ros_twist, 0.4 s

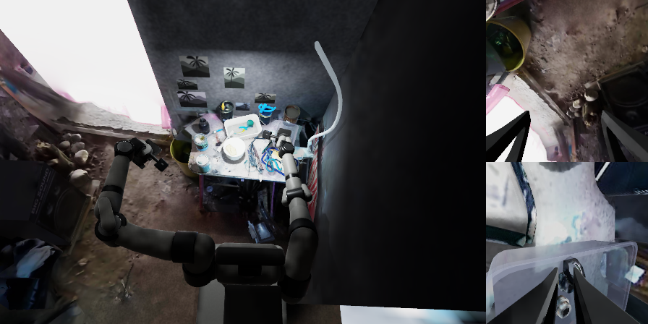R 709 -179 32, 63 2 -78, 76 -20 61, 15. L 439 441 229, 11 18 -98, -82 57 1, 70. Camera -102 31 1292, 46 -1 -89, 3 -100 2

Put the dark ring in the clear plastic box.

right_twist: {linear: {x: -0.032, y: 0.008, z: 0.059}, angular: {x: 0.00, y: 0.33, z: 0.02}}
right_gripper: {position: 0.025}
left_twist: {linear: {x: 0.000, y: 0.000, z: 0.000}, angular: {x: 0.00, y: 0.00, z: 0.00}}
left_gripper: {position: 0.070}
